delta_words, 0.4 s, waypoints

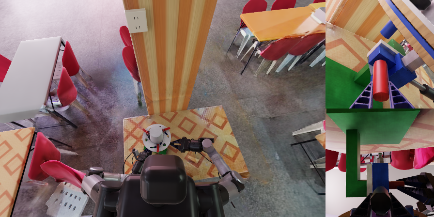R 55 1166 314, -85 49 20, -23 0 -97, 22. L -118 1163 302, 36 15 92, 73 -66 -18, 21. Camera 1314, -2 88 48, 100 2 0

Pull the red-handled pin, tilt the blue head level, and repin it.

R close 11 L left 2 near 7 tipaway 0 close 9
